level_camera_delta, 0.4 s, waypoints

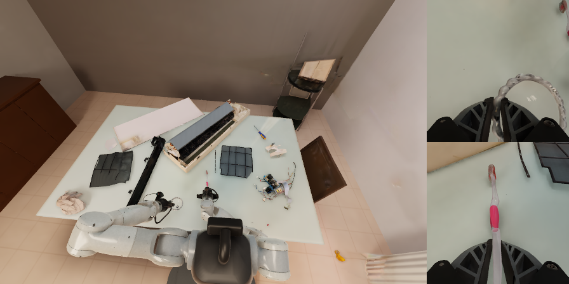R -14 1166 496, -1 62 78, 100 -1 2, 9. L -258 1112 384, 32 82 48, 95 -32 -8, 7. Camera 1176, 2 77 64, 100 -2 0

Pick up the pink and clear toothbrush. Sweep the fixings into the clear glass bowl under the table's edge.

R500500500500501500519 L500500501500500500493
